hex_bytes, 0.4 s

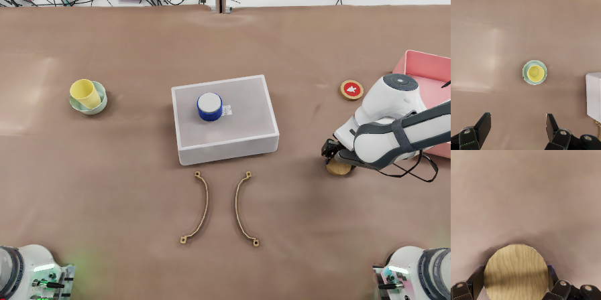R 354 853 295, -5 98 -20, -98 0 22, 73. L -539 374 514, 5 100 1, 100 -5 5, 67. Camera 867, 0 93 37, 100 0 0

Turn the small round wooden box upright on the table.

7F08BC66A7888D185124994CC76A774B8754634341
